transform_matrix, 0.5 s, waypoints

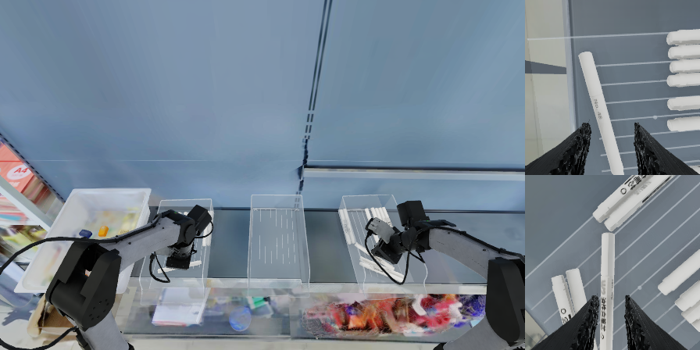R 334 -326 45, 23 30 -93, 77 -64 -2, 25. L 292 318 45, 7 31 -95, 100 -3 6, 40. Camera -67 38 890, 65 1 -76, 1 -100 -1
right matrix: 0.600 0.766 0.228 0.334 0.705 -0.642 0.301 -0.326 0.377 -0.019 -0.926 0.045; gripper: 0.025
left matrix: 0.004 0.998 0.069 0.292 0.951 -0.025 0.308 0.318 0.309 0.064 -0.949 0.045; gripper: 0.040

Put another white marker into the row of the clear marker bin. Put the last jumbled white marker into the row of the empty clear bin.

right matrix: 0.626 0.763 0.161 0.328 0.705 -0.642 0.301 -0.326 0.333 -0.075 -0.940 0.022; gripper: 0.026
left matrix: 0.030 1.000 -0.006 0.285 0.938 -0.026 0.345 0.321 0.345 -0.016 -0.939 0.020; gripper: 0.041
